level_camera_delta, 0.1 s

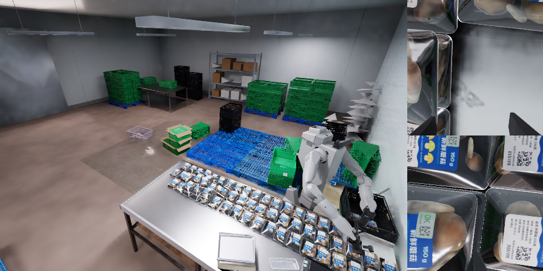R 1272 1581 969, 45 89 -6, -43 16 -89, 0. L 1407 1580 1179, -26 96 -9, 47 21 86, 53. Base. Camera 1727, 0 45 89, 100 0 0

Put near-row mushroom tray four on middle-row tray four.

R516492531499500499500 L497498525503502501501 B500500500
